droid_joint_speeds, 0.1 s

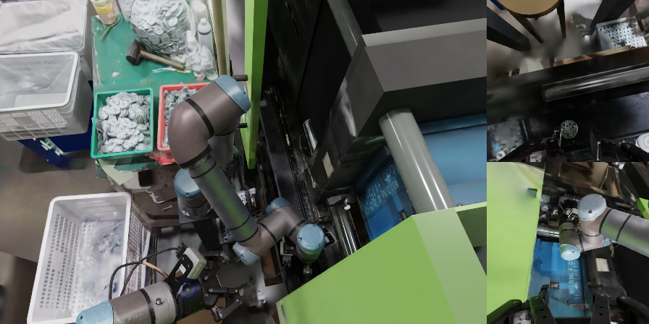R joints 171 -133 110 -102 -142 49, 116 -73 558, 84 22 -50, -26 97 0, 52. L joints 31 -85 126 -136 -85 -45, 364 -6 83, 12 -4 -99, 24 97 0, 42. Camera 103 -173 1318, 8 43 -90, 98 -18 0

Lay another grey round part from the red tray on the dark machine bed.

[0.00, 0.00, 0.00, 0.00, 0.00, 0.00, 0.40, 0.09, -0.76, 0.02, 0.60, -0.04, 0.28, 0.53]
